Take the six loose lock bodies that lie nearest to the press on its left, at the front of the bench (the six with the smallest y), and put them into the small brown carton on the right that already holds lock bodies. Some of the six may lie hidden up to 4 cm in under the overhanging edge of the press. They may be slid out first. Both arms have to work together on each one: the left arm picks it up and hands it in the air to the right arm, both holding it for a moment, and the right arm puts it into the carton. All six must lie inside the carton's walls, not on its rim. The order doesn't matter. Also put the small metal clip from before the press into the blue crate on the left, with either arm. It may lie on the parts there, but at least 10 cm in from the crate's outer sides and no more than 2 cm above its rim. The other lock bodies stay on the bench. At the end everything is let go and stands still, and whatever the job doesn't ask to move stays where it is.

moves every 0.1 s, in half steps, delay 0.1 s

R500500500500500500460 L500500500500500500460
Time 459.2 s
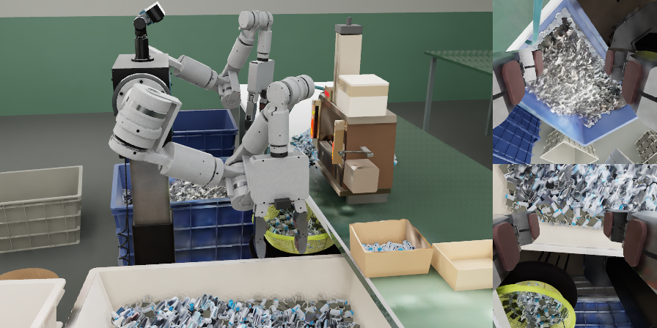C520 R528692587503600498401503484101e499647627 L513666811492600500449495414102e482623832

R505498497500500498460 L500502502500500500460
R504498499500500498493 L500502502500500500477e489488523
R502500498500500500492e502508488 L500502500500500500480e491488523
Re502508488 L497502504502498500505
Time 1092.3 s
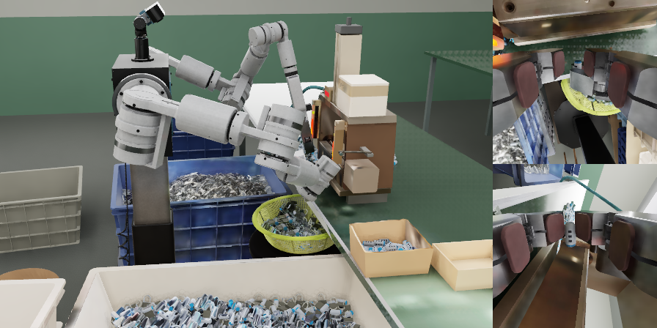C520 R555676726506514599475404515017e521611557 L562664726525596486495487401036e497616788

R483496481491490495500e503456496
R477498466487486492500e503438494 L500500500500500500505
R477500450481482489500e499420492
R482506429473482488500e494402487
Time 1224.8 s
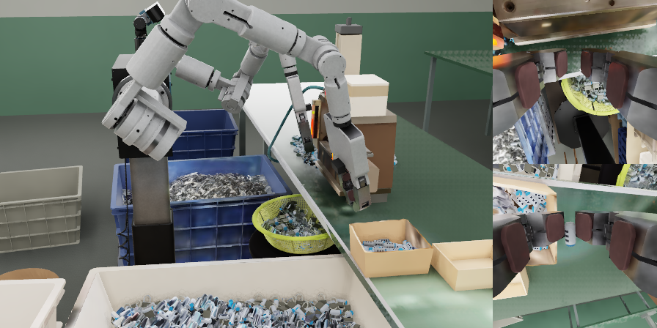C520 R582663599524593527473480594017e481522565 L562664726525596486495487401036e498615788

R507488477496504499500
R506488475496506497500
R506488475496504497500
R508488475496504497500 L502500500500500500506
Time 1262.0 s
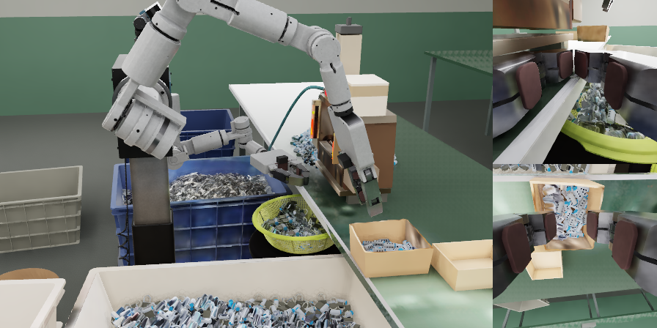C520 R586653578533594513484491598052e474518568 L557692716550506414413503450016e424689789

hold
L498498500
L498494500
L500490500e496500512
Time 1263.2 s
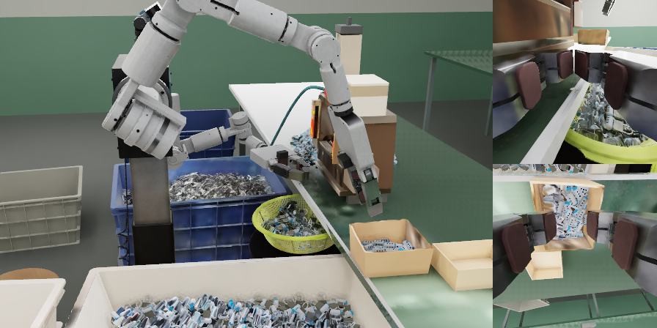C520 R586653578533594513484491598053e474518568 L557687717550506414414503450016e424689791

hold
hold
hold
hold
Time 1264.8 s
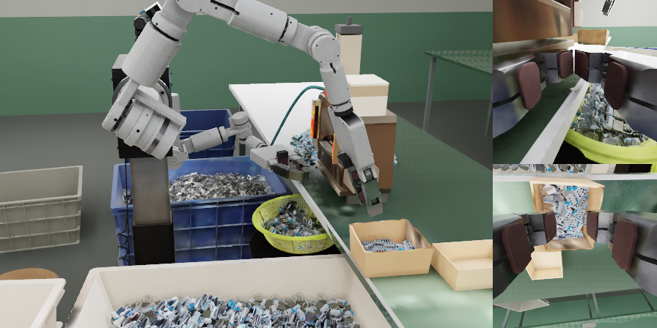C520 R586653578533594513484491598052e474518568 L557687717550506414414503450016e424689791

hold
hold
hold
hold
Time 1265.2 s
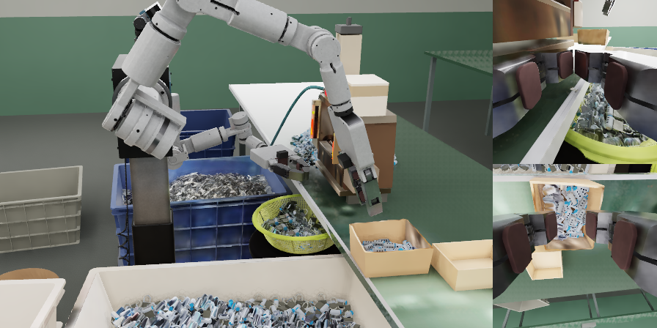C520 R586653578533594513484491598051e474518568 L557687717550506414414503450016e424689791

hold
hold
hold
hold
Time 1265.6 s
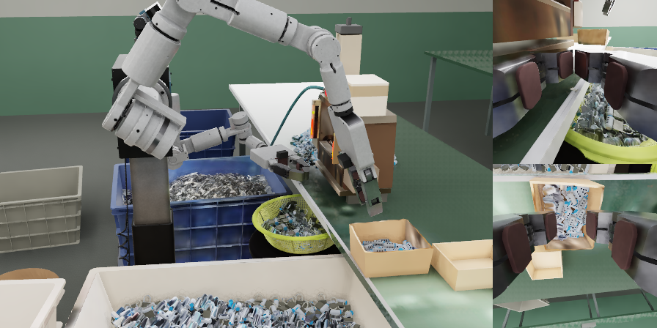C520 R586653578533594513484491598053e474518568 L557687717550506414414503450016e424689791

hold
hold
hold
hold
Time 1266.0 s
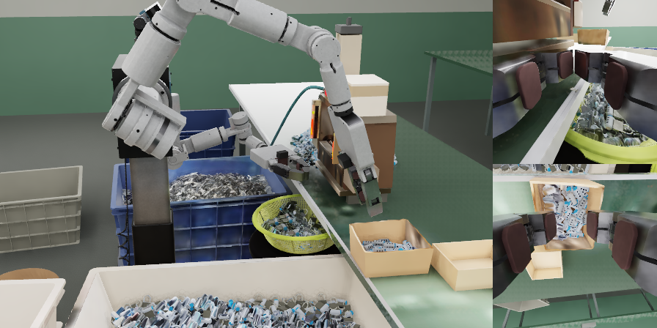C520 R586653578533594513484491598052e474518568 L557687717550506414414503450016e424689791

hold
hold
hold
hold
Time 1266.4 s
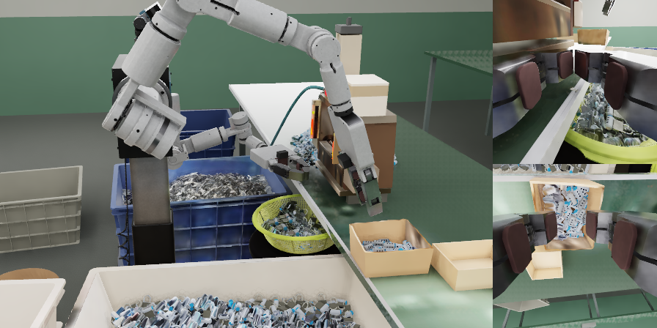C520 R586653578533594513484491598051e474518568 L557687717550506414414503450016e424689791

hold
hold
hold
hold
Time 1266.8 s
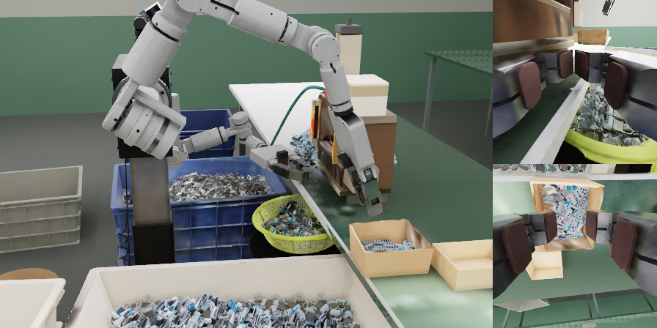C520 R586653578533594513484491598052e474518568 L557687717550506414414503450016e424689791

hold
hold
hold
hold
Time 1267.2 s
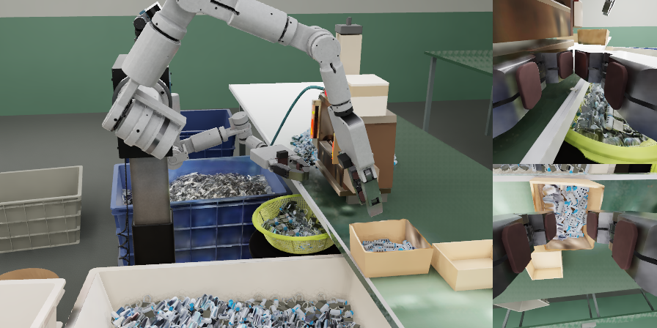C520 R586653578533594513484491598053e474518568 L557687717550506414414503450016e424689791

hold
hold
hold
hold
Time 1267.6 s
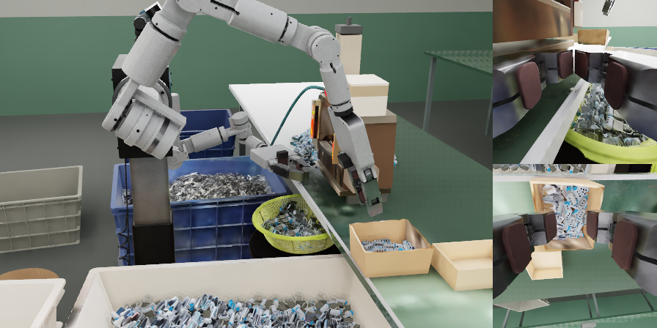C520 R586653578533594513484491598052e474518568 L557687717550506414414503450016e424689791

hold
hold
hold
hold
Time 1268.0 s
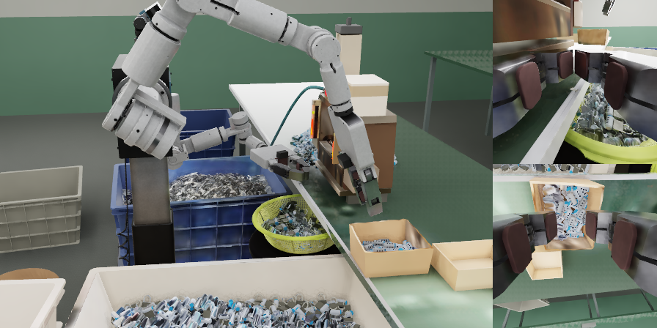C520 R586653578533594513484491598052e474518568 L557687717550506414414503450016e424689791

hold
hold
hold
hold
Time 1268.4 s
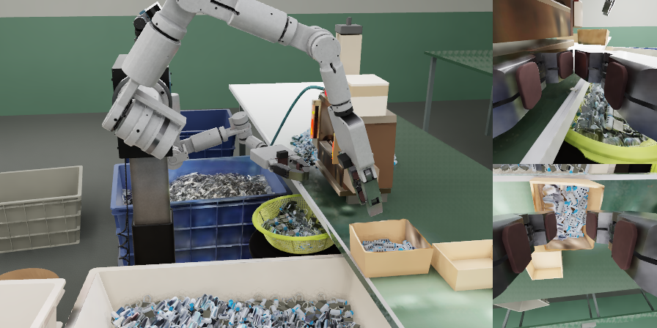C520 R586653578533594513484491598053e474518568 L557687717550506414414503450016e424689791

hold
hold
hold
hold
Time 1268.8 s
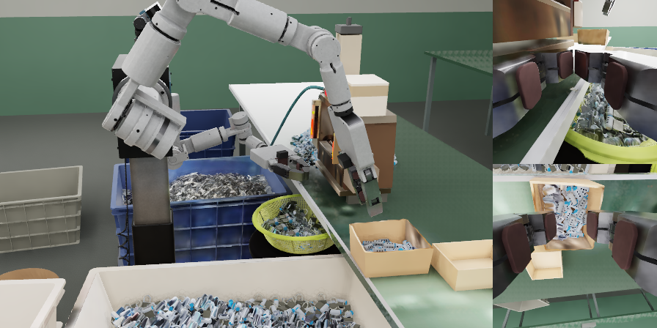C520 R586653578533594513484491598052e474518568 L557687717550506414414503450016e424689791

hold
hold
hold
hold
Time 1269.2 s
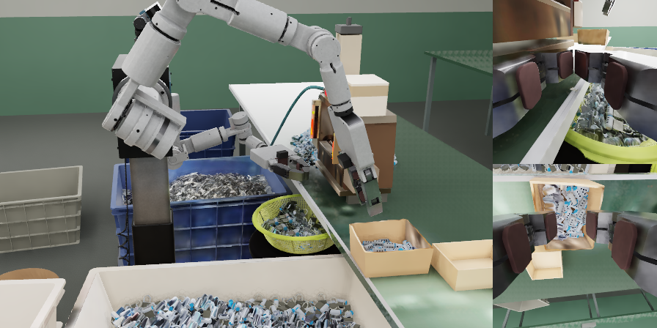C520 R586653578533594513484491598051e474518568 L557687717550506414414503450016e424689791

hold
hold
hold
hold
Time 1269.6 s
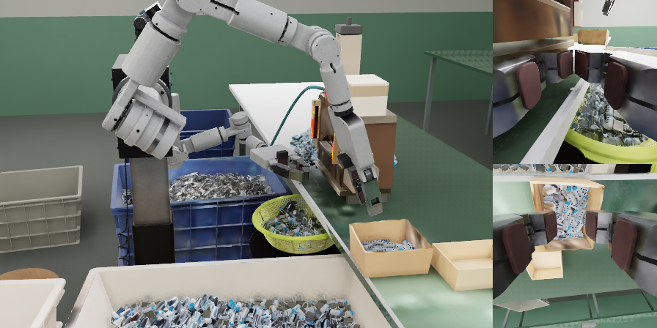C520 R586653578533594513484491598052e474518568 L557687717550506414414503450016e424689791

hold
hold
hold
hold
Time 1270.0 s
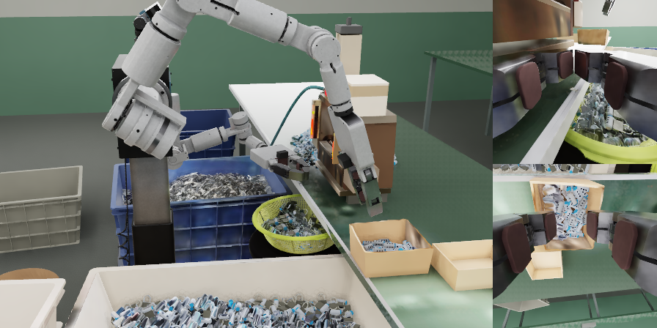C520 R586653578533594513484491598053e474518568 L557687717550506414414503450016e424689791

hold
hold
hold
hold
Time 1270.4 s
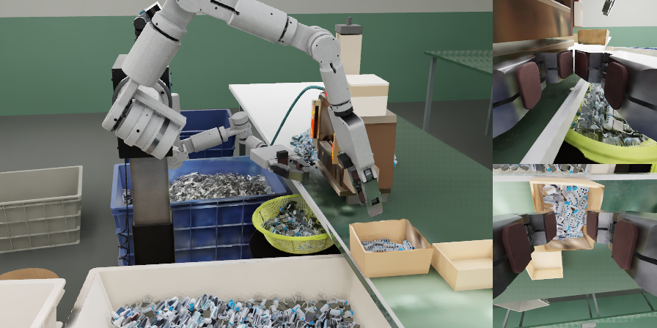C520 R586653578533594513484491598052e474518568 L557687717550506414414503450016e424689791

hold
hold
hold
hold
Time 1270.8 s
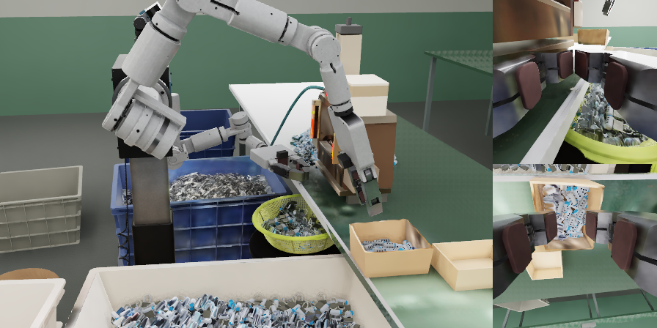C520 R586653578533594513484491598052e474518568 L557687717550506414414503450016e424689791

hold
hold
hold
hold
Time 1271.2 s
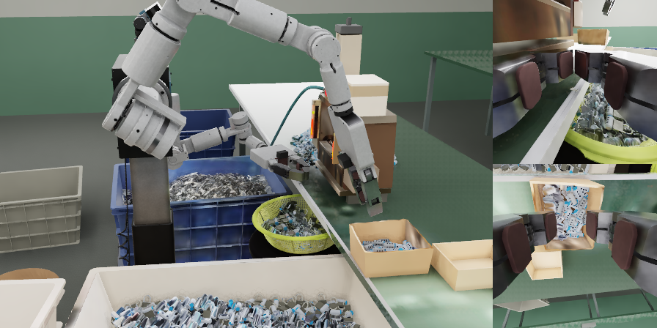C520 R586653578533594513484491598053e474518568 L557687717550506414414503450016e424689791

hold
hold
L497500506500500500523
L492500511500500500523
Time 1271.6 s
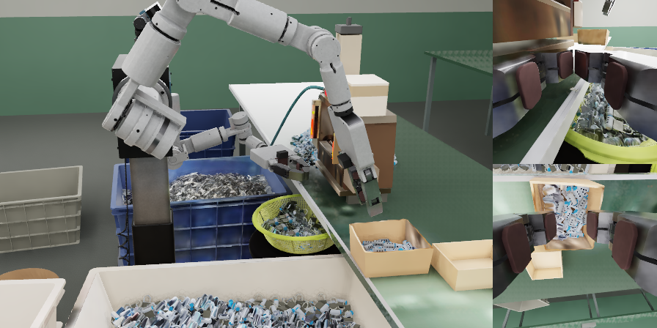C520 R586653578533594513484491598052e474518568 L557687717550506414413503450024e424689791

L494500513500500500506
L496500512
L495500509
L495500509
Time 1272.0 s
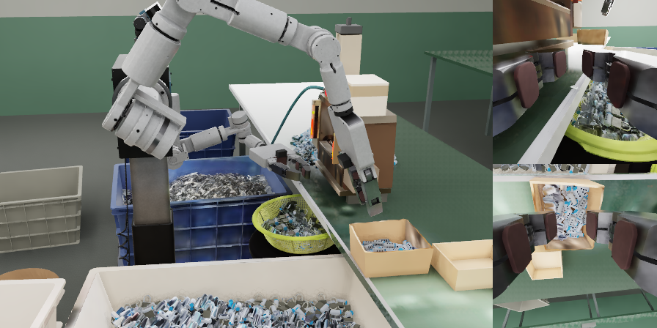C520 R586653578533594513484491598051e474518568 L556687719550506414413503450033e424689793

L497500510500500500506
L497500508
L497500508
L497500506500500500505
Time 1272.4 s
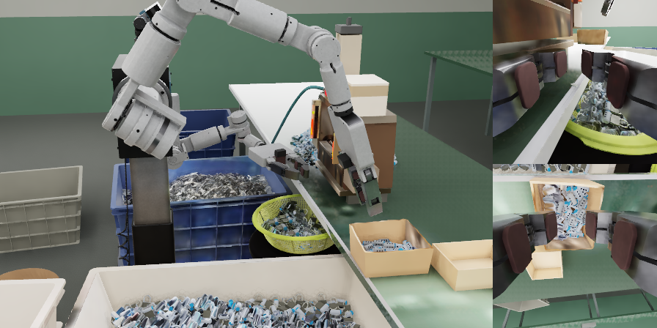C520 R586653578533594513484491598052e474518568 L555687721550506413413503450035e423689794

L497500504500500500505
L497500504
L497502506
L497502506500498500506
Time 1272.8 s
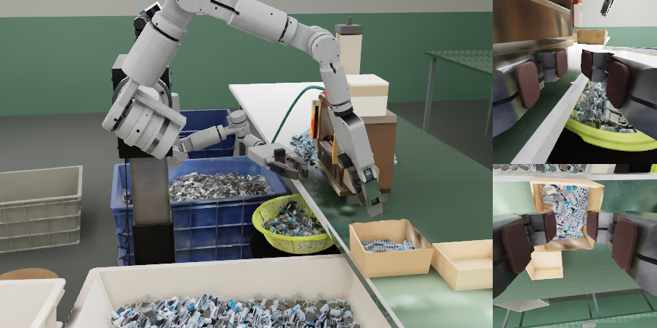C520 R586653578533594513484491598053e474518568 L555687722550506413413503450035e423689794

L499500504e499500490
L497500504e505500491
L499498504
L499500504500500500509
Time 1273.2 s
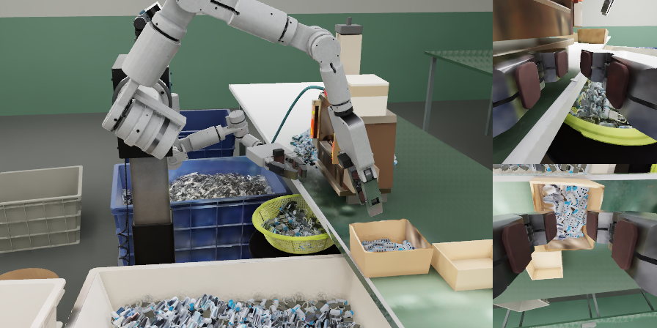C520 R586653578533594513484491598052e474518568 L554687723550506414414503450035e422689793

L497500504
L497500506
L499500506
L499500504500500500505
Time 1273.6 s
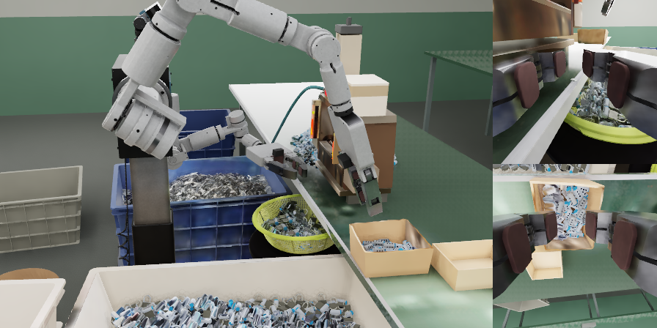C520 R586653578533594513484491598052e474518568 L554687724550506414414502450039e422689793

hold
hold
hold
L500500500500500500505
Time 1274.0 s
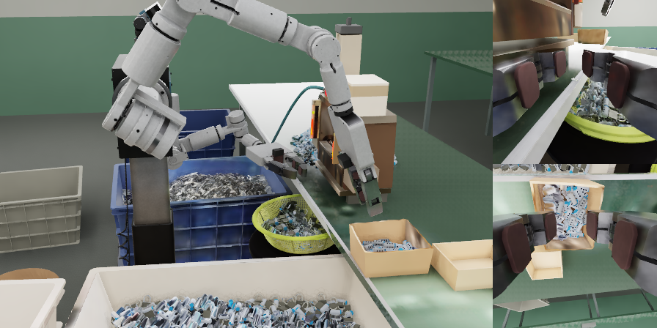C520 R586653578533594513484491598053e474518568 L553687724550506414414502450038e422689793

hold
hold
L500500500500500500505
L498500500500500500505
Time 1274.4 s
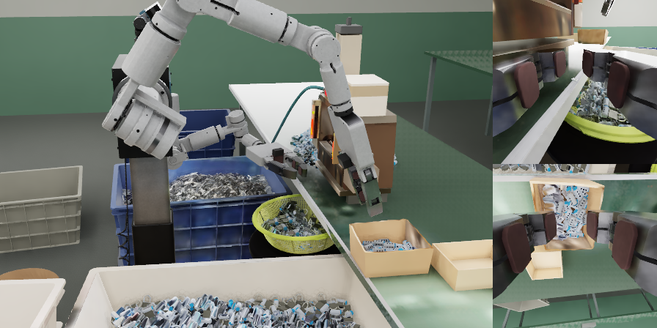C520 R586653578533594513484491598052e474518568 L553687724550506414414502450038e422689793

hold
hold
L500500500500500500506
hold
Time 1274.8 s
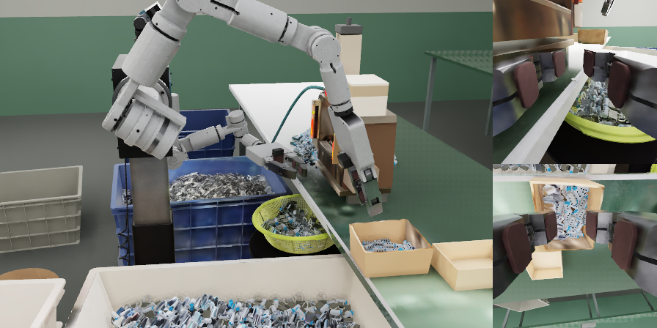C520 R586653578533594513484491598051e474518568 L553687724550506414414502450039e422689793

hold
hold
L500500500500500500505
hold
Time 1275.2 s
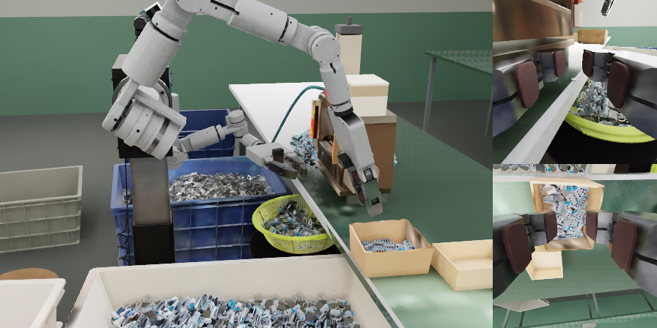C520 R586653578533594513484491598052e474518568 L553687724550506414414502450038e422689793

hold
hold
L500500500500500500508
hold
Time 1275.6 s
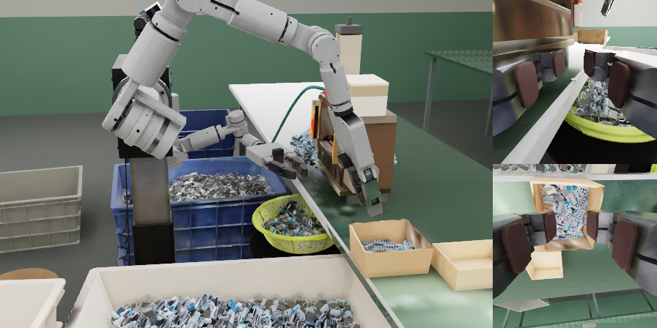C520 R586653578533594513484491598053e474518568 L553687724550506414414502450040e422689793

hold
L500500500500500500505
L500500500500500500506
hold
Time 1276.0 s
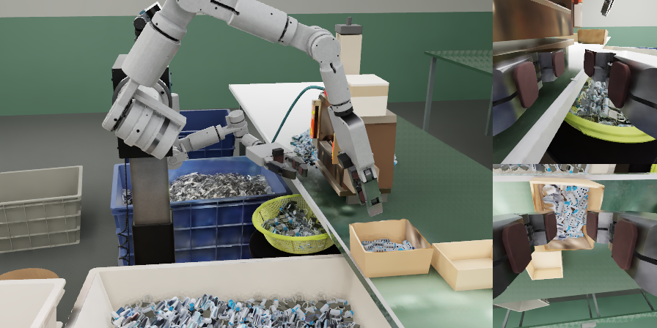C520 R586653578533594513484491598052e474518568 L553687724550506414414502450039e422689793

hold
L500500502500500500505
hold
hold
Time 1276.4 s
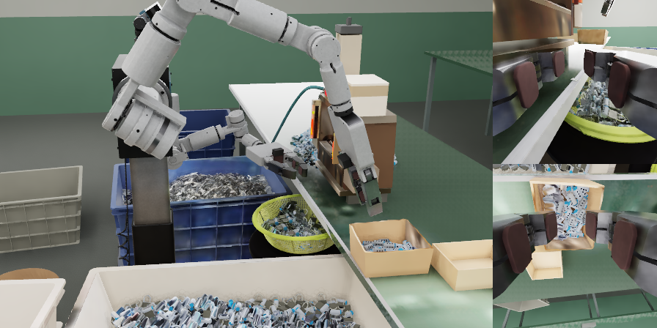C520 R586653578533594513484491598052e474518568 L553687724550506414414502450040e422689794

hold
hold
L500500500500500500505
hold
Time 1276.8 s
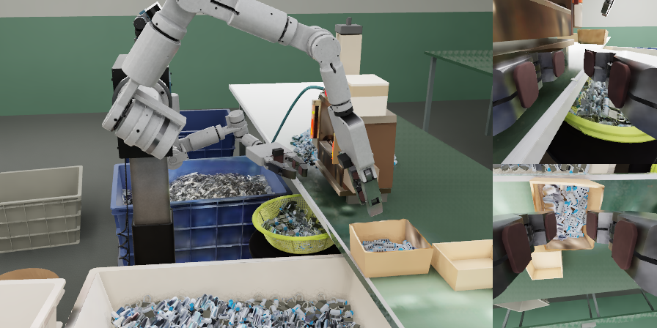C520 R586653578533594513484491598053e474518568 L553687724550506414414502450039e422689794

hold
L500500500500500500510
hold
hold
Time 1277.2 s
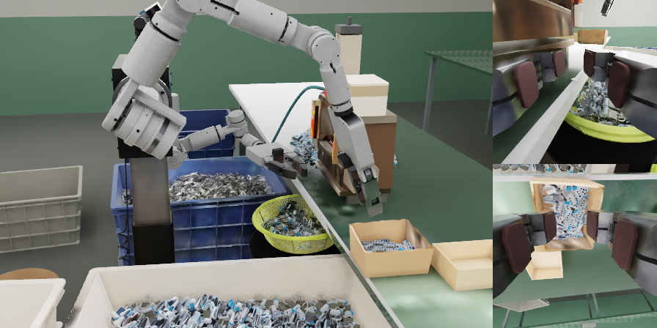C520 R586653578533594513484491598052e474518568 L553687724550506414414502450036e422689794

hold
L500500500500500500506
hold
hold
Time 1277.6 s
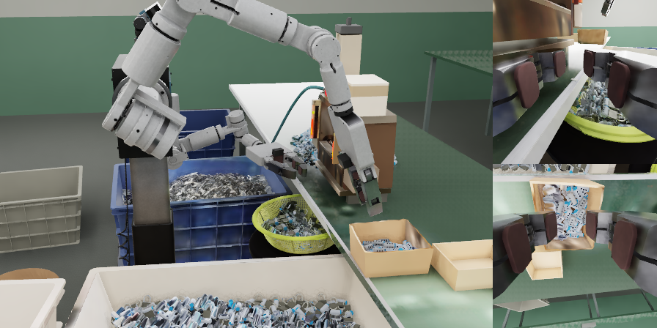C520 R586653578533594513484491598051e474518568 L553687724550506414414502450035e422689794

L500500500500500500507
hold
hold
hold
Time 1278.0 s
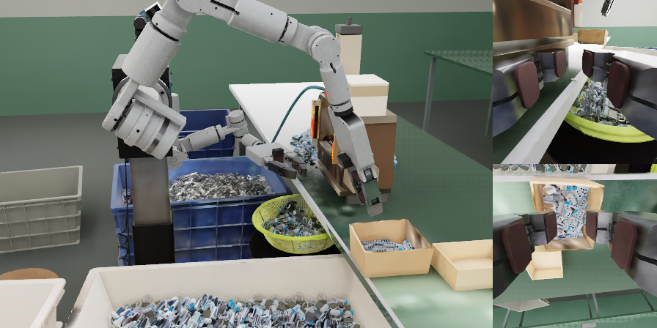C520 R586653578533594513484491598052e474518568 L553687724550506414414502450034e422689794

L500502498500500500507
L500500500
hold
hold
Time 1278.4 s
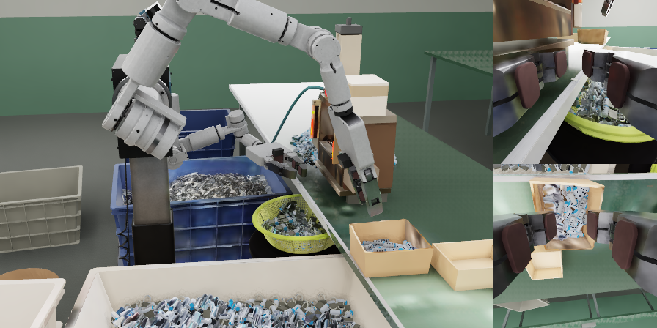C520 R586653578533594513484491598053e474518568 L553687724550506414414503450033e422689794

L500500500500500500508
hold
hold
hold
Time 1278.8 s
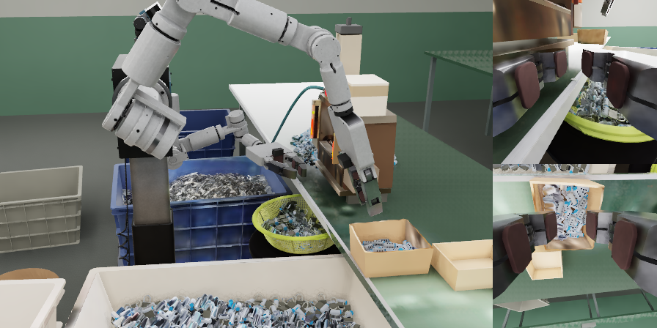C520 R586653578533594513484491598051e474518568 L553687724550506414414503450033e422689794

L500500500500500500507
hold
hold
L500500500500500500506
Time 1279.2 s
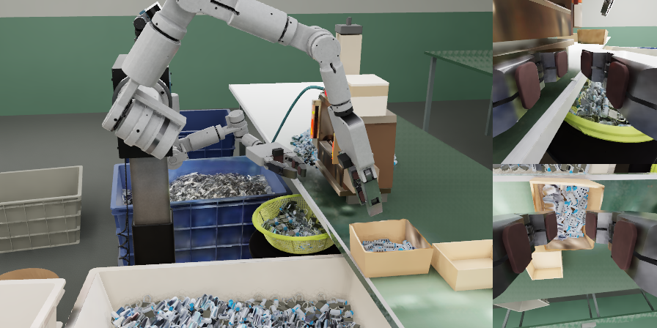C520 R586653578533594513484491598052e474518568 L553687724550506414414503450034e422689794

L500500500500500500505
hold
hold
L500500500500500500509
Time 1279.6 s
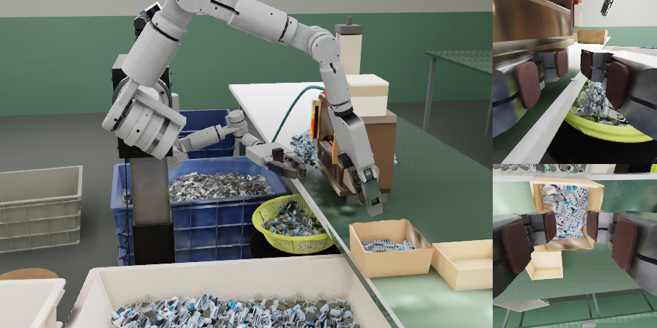C520 R586653578533594513484491598053e474518568 L553687724550506414414503450036e422689794

hold
hold
L500500500500500500506
hold
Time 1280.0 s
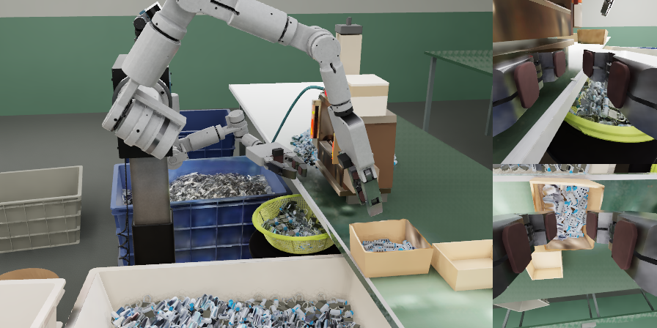C520 R586653578533594513484491598052e474518568 L553687724550506414414503450039e422689794

hold
hold
L500500500500500500505
hold
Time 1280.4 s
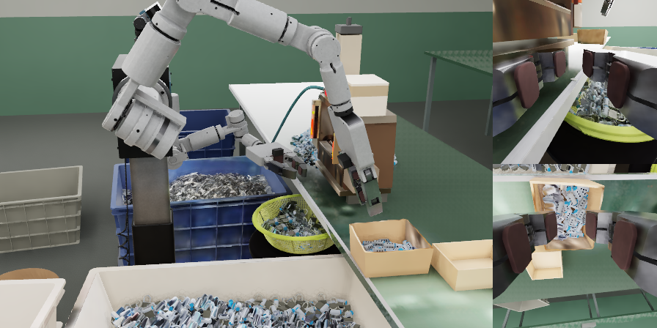C520 R586653578533594513484491598052e474518568 L553687724550506414414503450038e422689794

hold
hold
L500500500500500500506
L500500500500500500505
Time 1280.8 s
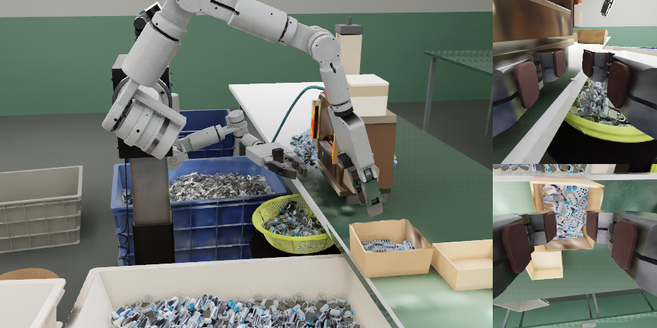C520 R586653578533594513484491598053e474518568 L553687724550506414414503450039e422689794

hold
hold
L500500500500500500507
hold
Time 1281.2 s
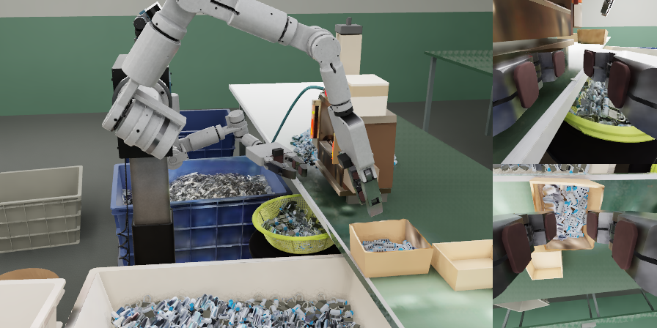C520 R586653578533594513484491598052e474518568 L553687724550506414414503450040e422689794

hold
hold
L500500500500500500508
hold
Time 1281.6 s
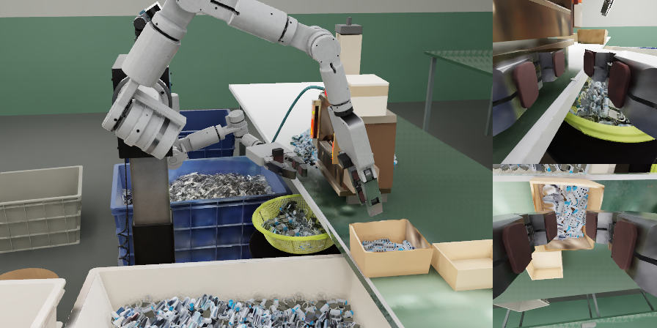C520 R586653578533594513484491598051e474518568 L553687724550506414414503450040e422689794

hold
hold
L500502500500500500506
hold
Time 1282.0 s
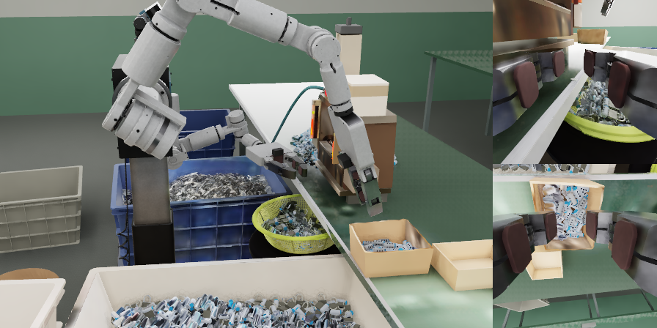C520 R586653578533594513484491598052e474518568 L553687724550506414414503450039e422689794

hold
L500500500500500500506
hold
hold
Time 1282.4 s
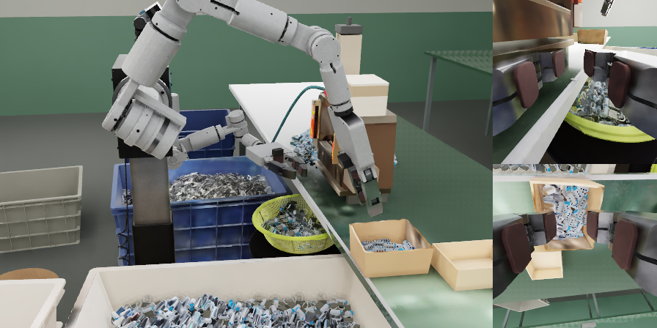C520 R586653578533594513484491598053e474518568 L553687724550506414414503450039e422689794

hold
L500500500500500500508
hold
hold
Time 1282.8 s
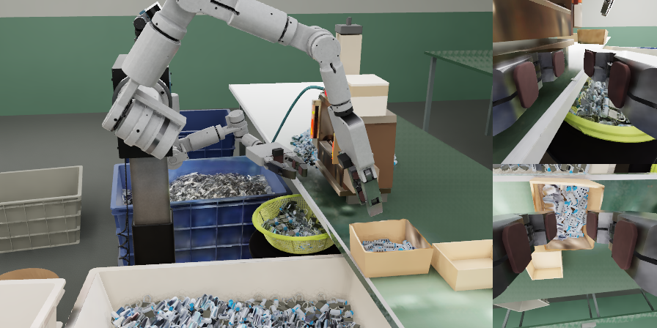C520 R586653578533594513484491598052e474518568 L553687724550506414414503450038e422689794

hold
L500500500500500500508
hold
hold
